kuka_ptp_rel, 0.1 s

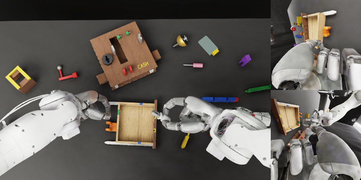R joints 105 -63 -41 117 -30 -17 -8, 366 -98 193, -12 84 -53, -77 25 58, 17, tips -46 -79 193, -43 -103 192, -23 -75 100, -5 -78 94, 15 -85 83. L joints 82 -34 -23 76 -39 9 -20, 420 57 44, -43 -59 -68, 74 21 -64, 0, tips -34 93 187, -35 98 186, -17 77 102, 2 78 96, 21 80 84. Camera 260 -6 1026, 23 -3 -97, -11 -99 0

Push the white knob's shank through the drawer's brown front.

R: PTP_REL {A1 -1.51, A2 3.45, A3 -2.38, A4 -2.22, A5 -5.42, A6 -4.20, A7 -2.52}
R: GRIP(0.0)
